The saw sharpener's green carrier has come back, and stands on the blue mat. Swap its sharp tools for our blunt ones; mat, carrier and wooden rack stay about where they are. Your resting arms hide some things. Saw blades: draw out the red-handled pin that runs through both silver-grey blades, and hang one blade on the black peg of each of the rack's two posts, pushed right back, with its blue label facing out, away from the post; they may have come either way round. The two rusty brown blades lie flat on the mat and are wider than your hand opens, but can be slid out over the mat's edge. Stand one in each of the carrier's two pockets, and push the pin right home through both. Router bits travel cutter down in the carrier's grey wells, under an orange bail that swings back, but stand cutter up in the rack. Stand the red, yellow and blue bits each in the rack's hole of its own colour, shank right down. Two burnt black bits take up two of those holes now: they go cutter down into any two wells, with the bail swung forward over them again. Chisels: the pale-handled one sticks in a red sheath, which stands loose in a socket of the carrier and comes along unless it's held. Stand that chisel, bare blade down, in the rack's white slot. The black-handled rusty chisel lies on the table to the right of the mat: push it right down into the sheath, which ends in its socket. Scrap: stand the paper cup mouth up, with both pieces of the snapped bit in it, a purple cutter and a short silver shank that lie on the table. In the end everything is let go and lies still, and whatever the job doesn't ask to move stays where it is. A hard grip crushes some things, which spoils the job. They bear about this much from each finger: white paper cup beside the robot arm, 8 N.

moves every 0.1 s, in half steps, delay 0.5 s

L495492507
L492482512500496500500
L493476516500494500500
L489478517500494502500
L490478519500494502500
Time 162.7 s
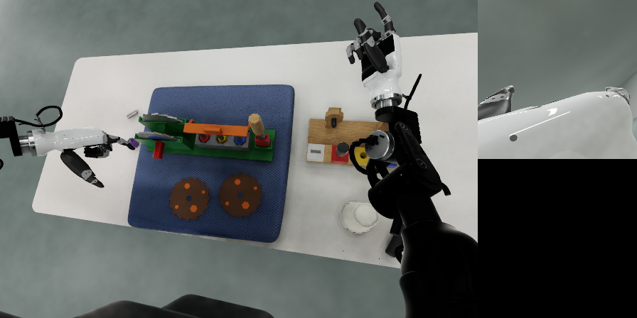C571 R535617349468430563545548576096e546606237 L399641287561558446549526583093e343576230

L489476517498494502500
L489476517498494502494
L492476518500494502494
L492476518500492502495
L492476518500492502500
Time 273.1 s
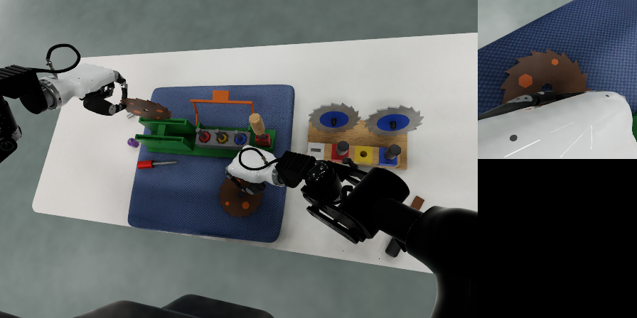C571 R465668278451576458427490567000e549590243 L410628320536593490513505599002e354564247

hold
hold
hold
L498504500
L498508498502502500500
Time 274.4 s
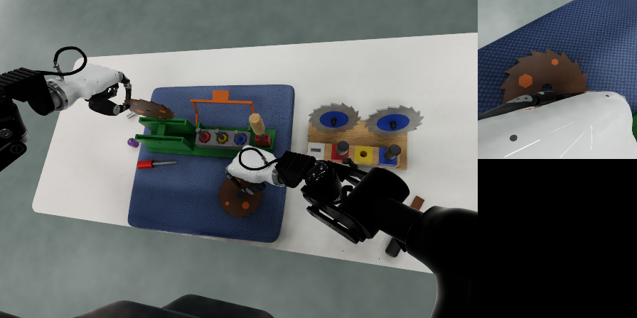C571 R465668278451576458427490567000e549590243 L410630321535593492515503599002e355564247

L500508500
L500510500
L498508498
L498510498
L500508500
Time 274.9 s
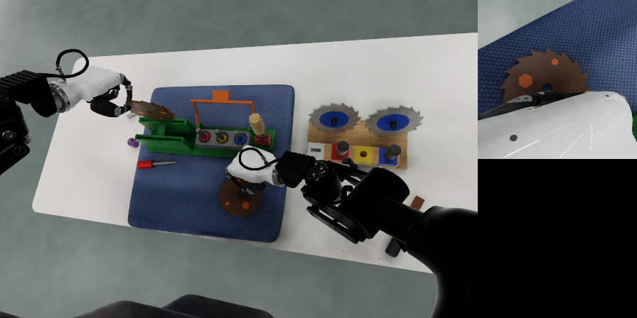C571 R465668278451576458427490567000e549590243 L410632321535593492515503599002e355564248

L500510500e502492502
L498506500e502490500
L503494503
L502496502
hold
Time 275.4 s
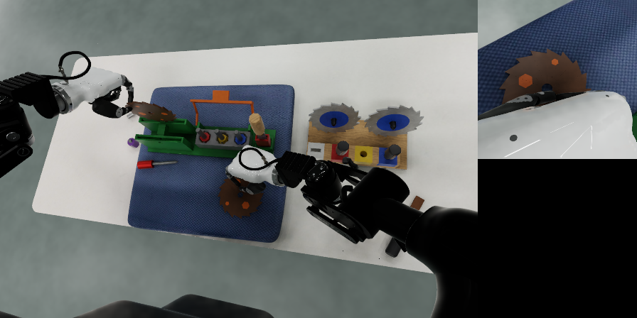C571 R465668278451576458427490567000e549590243 L410633321535593492515503599002e355565248

hold
L500510500
L500520500
L500526500
L500526500
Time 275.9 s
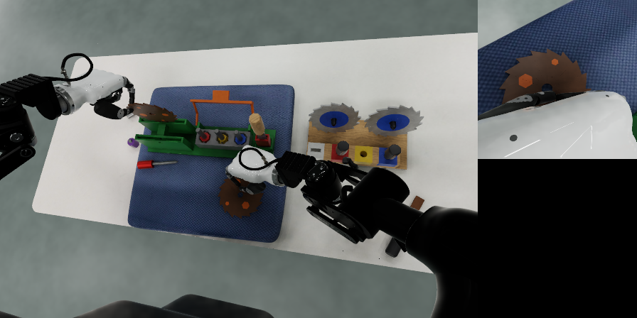C571 R465668278451576458427490567000e549590243 L410635321535593491515504599002e355564248

L498518500
L498516500
L498518500
L498518500
L500518500
L500516500
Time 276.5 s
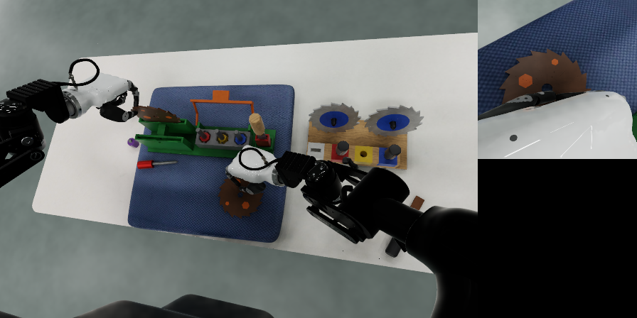C571 R465668278451576458427490567000e549590243 L410639321535593492515503599002e356566249

L498516500
L498514500
L498512500
L498512500
L498512500
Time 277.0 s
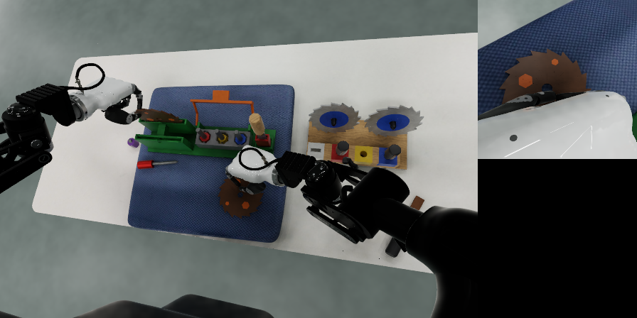C571 R465668278451576458427490567000e549590243 L410643321535593492515503599002e356567250

L500510500
L500508500
L498508500
L498506498
L498508500
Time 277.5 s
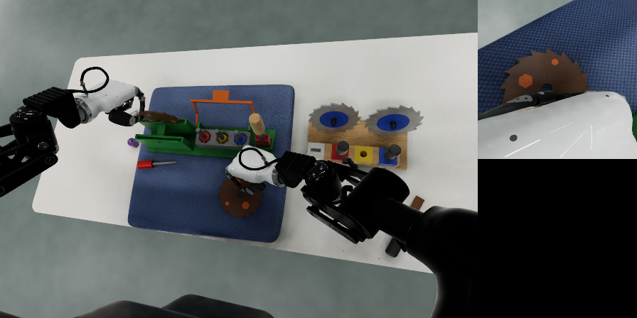C571 R465668278451576458427490567000e549590243 L410646321535593492515503599002e356568250

L498508500
L498510500
L498510500
L498510500
L498510500
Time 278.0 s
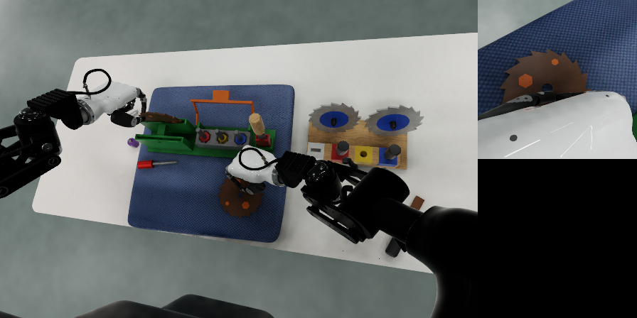C571 R465668278451576458427490567000e549590243 L410647321535593492515503599002e357569251

L500508500
L500504500
hold
hold
hold
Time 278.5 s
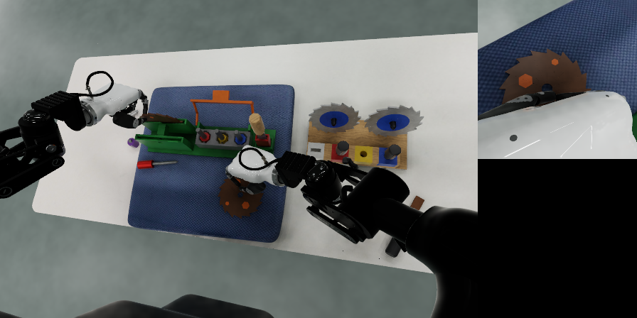C571 R465668278451576458427490567000e549590243 L410650321535593492515503599002e357570251

R498508498 L498502500502500500528
R498514498 L498500500502500500528
R497520497 L497500497500500500516
R495520497
R497516497 L498498498
R500514498 L498494500
R500514500 L496486501
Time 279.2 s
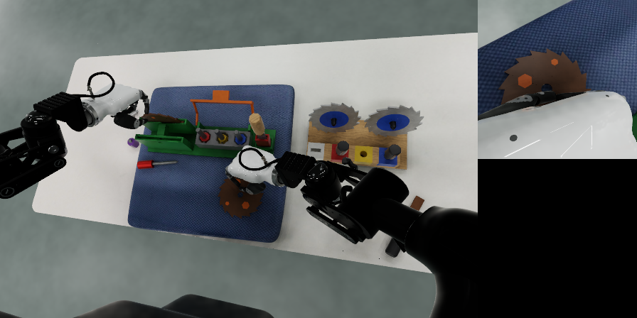C571 R465669278451576458427490567000e549591243 L410650321535593492515502599015e357570251

R500512500 L494480501
R490508494 L492474502497496497500
R485506489 L492470502494492493500
R480506484 L490468502494492491500
R477506480 L490468502496492491500
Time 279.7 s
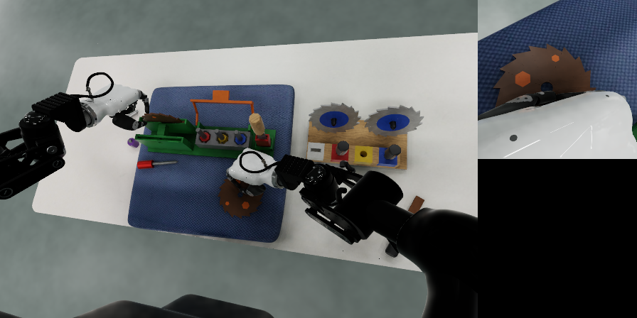C571 R465672277450576458427490567000e547593243 L410650321535593492515503599023e357570251

R479506480 L490470502496490493500
R479506480 L491472498492486490500
R479506478 L492472493486480485500
R477506476 L490474490486476483500
R477506476 L489476488486476481500
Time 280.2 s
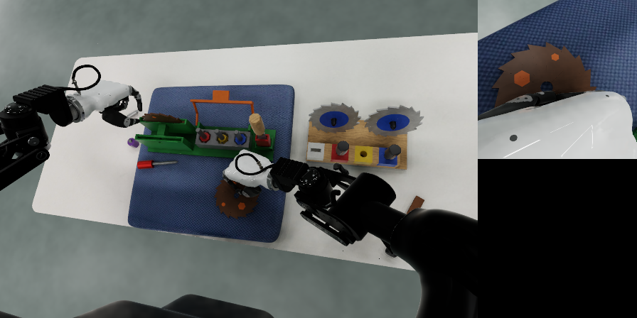C571 R461673276450576459427489568000e546594243 L408644320540591489511507599023e355567249

R477506476 L490478484484478481500
R477508476 L488480484486478483500
R477508476 L490482482486478483500
R477506476 L491486479486480483500
R477506476 L491488477486480485500e490484480
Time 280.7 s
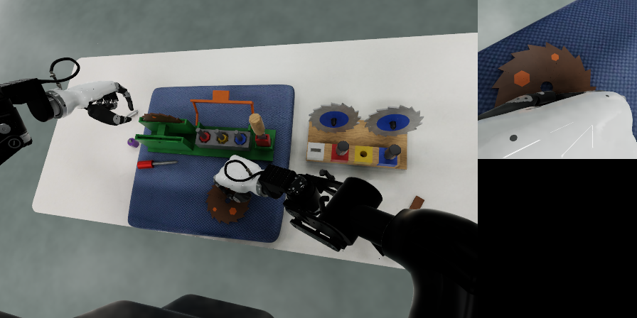C571 R456673273450576459427488568000e544595244 L406637318554583487496518598023e353565246

R477508476 L491490475486480485500e491482479
R477508476 L494480483491482486500
R477506476 L493488479491482486500
R477506476 L493496475489484486500
R477506476 L490498473489484488500
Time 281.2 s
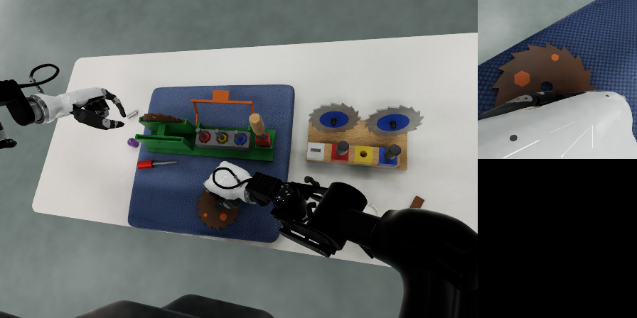C571 R450673270450576459427488568000e541597245 L405634312569571487481535592023e350564241

R477506476 L492500473489484488500
R477506476 L492502473489484488500
R477506476 L492502473489484488500e493488475
R477506476e488520492 L492502473490486490500e493488475
R477506478e488520492 L501486484497488488500
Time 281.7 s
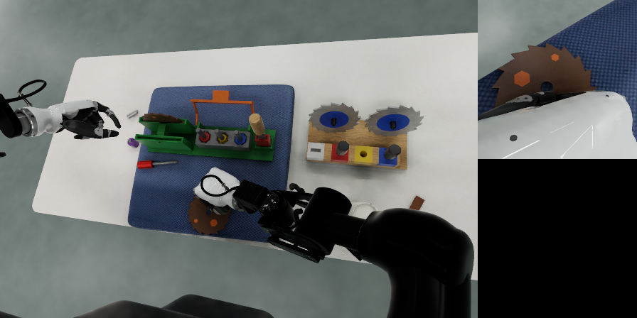C571 R444673266450576459427488568000e538598245 L404631306580559491473548583023e347562236

R477506478 L497498476494486489500
R482506481 L494504473490486490500
R486506485 L494506473490486490500
R489506486 L494508473492488490500
R489506486 L494508473492488490500
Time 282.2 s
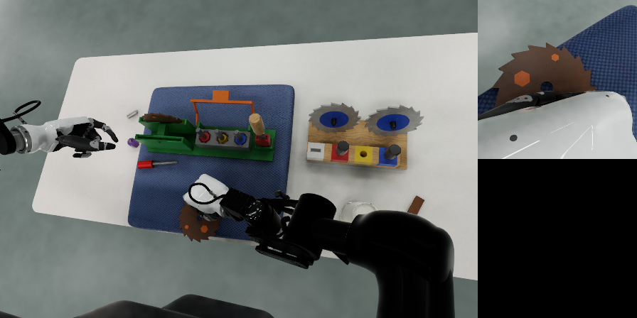C571 R437673262450576459427489567000e534601245 L402632299587550497469559574023e344561230

R494496489 L496506472492488490500
R501488494 L496508472492488491500
R502480498e510498498 L496508472492488491500
R501478506e512500497 L496506474492488491500
R503480503 L496508474494488491500
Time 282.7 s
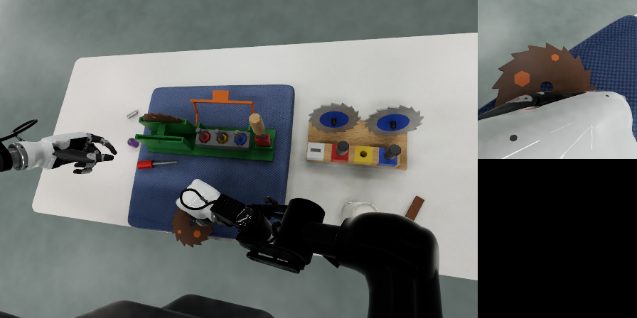C571 R433673259450576458427489568000e531603245 L402633292591541503467568565023e342562224

R507480505 L498510474494488491500
R508476507 L498510472492488491500
R506476509 L498508474492490491500
R510476510500500500500 L499510476494490491500
R515478513 L498512474494490491500
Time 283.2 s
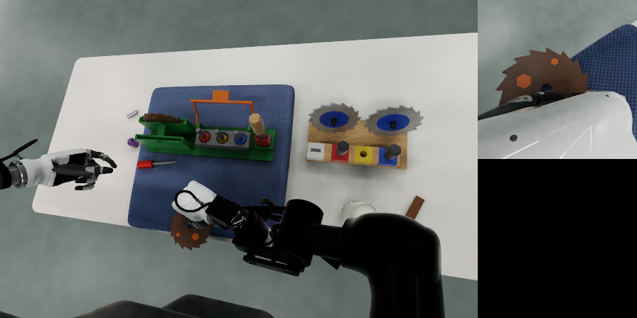C571 R433670258451576458426490567000e532602245 L401635285594534510467576556023e341562218

R517478515 L498512472492490493500
R515478511 L499510476492490493500
R517478511 L499510476494490493500
R519480512500498498500 L499512476494490493500
R519480514 L500512473494490491500
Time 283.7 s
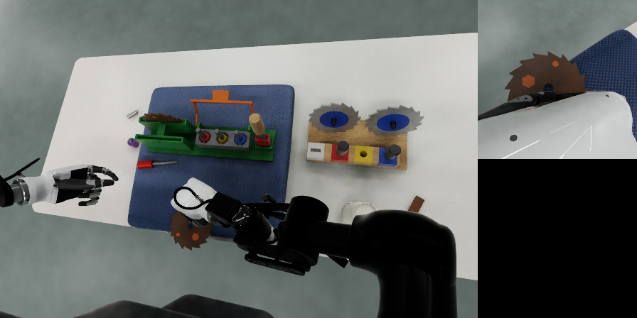C571 R435664259451576457426490567000e535599245 L401638278595527517468582548023e340562212

R517480515 L501512475494490493500
R519480512 L501512475492492493500
R521480512 L501512475492492493500
R521480512 L501514475494490493500
R519482512 L501512477494490493500
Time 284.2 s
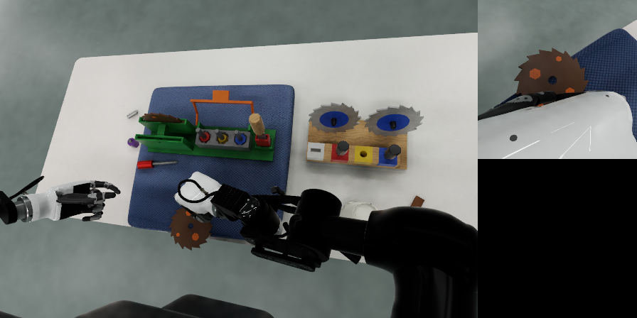C571 R439660261452576456426491566000e539595246 L401641271595522523470587540023e340562208

R519482512 L501514475494492493500
R521482512 L503514475494492493500
R523482513 L505514474494492493500
R521482512 L503514477494492493500
R521482512 L503514477494492493500
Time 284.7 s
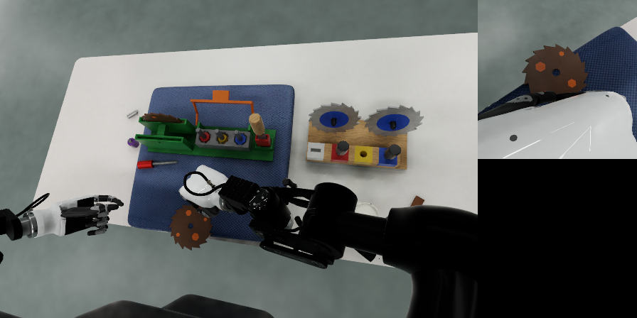C571 R444655264452576456426491566000e544591245 L401644264594517530474591532023e340561205

R521480510 L505516476494492493500
R521480512 L507516476492494493500
R519480510 L508514478493494495500
R514484507 L508516478495494495500
R511486504502502502500 L509518478494494493500
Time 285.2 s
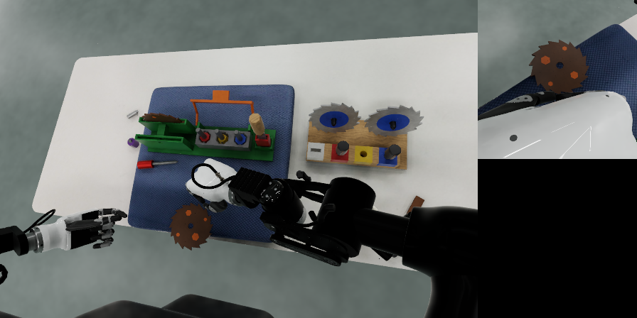C571 R449651266452576456426491566000e548588245 L402648259592513536477594526023e340560204

R509486502 L509518478494494493500
R509486504 L508516480495494495500
R505492505 L508518480495494495500
R501496504 L510520479494494493500
L511522477492494493500
